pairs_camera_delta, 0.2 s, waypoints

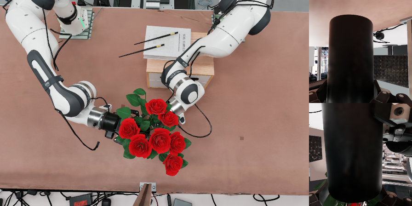R -41 118 749, 96 27 -8, 28 -91 30, 87. L -60 148 859, -77 63 -3, 62 74 -25, 79. Camera 1045, 1 -32 -95

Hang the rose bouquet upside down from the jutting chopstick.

R: position x=+1 y=-1 z=+0 rotation rx=-0.3 ry=+0.0 rz=+0.1 grip=-75 | L: position x=+1 y=+0 z=+0 rotation rx=-0.2 ry=-0.8 rz=-0.1 grip=-40
